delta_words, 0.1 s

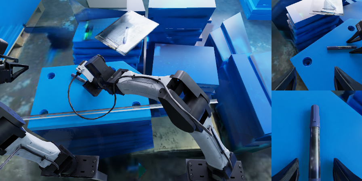R -216 643 410, -63 67 38, 52 0 86, 49. L -419 473 385, 44 59 67, 84 -2 -54, 55. Camera 888, -1 87 50, 100 2 0

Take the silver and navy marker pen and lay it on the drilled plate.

R right 18 up 46 near 5 tipnear 1 cw 1 tipleft 1 open 3 L right 0 close 1
